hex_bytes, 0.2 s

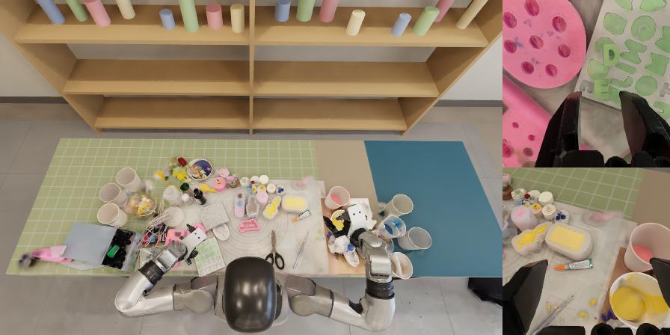R 288 814 239, -30 61 73, 94 5 34, 81. L -211 994 152, 19 97 16, 65 0 -76, 28. Camera 1024, 1 89 45, 100 -1 0

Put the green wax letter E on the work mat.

8008008008008008000007FC7FF82A800800800A6D
